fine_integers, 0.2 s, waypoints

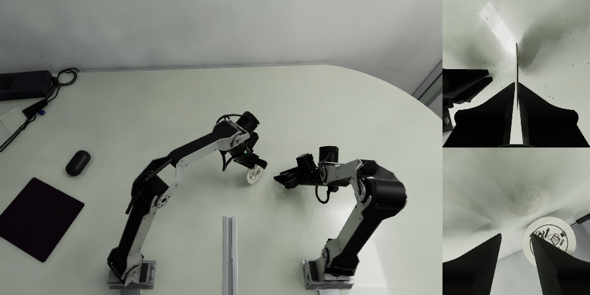R 317 -193 29, 34 69 -63, -59 68 43, 40. L 329 -90 85, 3 -41 -91, 59 74 -32, 3. Camera -106 8 897, 53 1 -85, -1 -100 -1
31665,-19342,2878,-6241,23393,8625,4004,32895,-8974,8491,8980,27830,-5838,323

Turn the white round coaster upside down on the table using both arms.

32621,-16145,8327,-2651,25334,9457,4038,31844,-5349,11230,9633,24970,-3839,0
